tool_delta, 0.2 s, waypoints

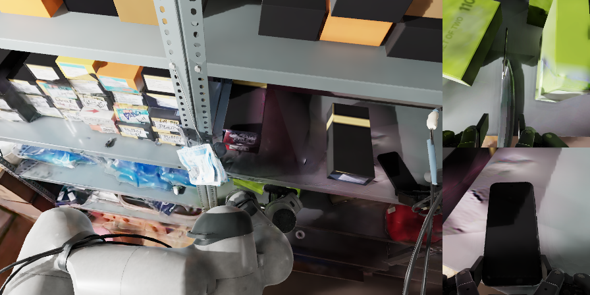R 573 814 335, -12 81 57, 98 0 20, 73. L 208 1120 385, 8 90 43, 98 0 -19, 42. Camera 1200, 0 86 51, 100 0 0

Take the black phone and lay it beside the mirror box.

R501500499501500501516 L493502544500500500501
